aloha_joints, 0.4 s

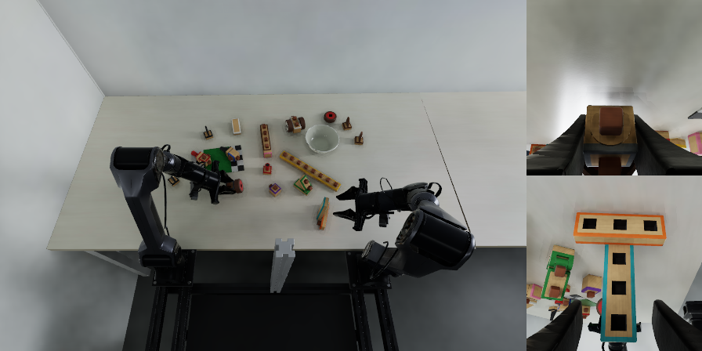R joints -26 77 -22 48 65 43, 172 -217 117, 18 67 -72, -97 25 -2, 51. L joints -1 114 -43 -70 48 -34, 277 144 28, 5 -70 -71, 100 8 -1, 31. Camera -170 16 934, 48 1 -88, 2 -100 0
[-0.012, 1.987, -0.743, -1.225, 0.839, -0.595, 0.31, -0.452, 1.340, -0.385, 0.845, 1.127, 0.755, 0.51]

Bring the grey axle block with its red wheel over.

[-0.103, 1.638, -0.668, -0.948, 0.730, -0.708, 0.00, -0.452, 1.340, -0.385, 0.845, 1.127, 0.755, 0.52]
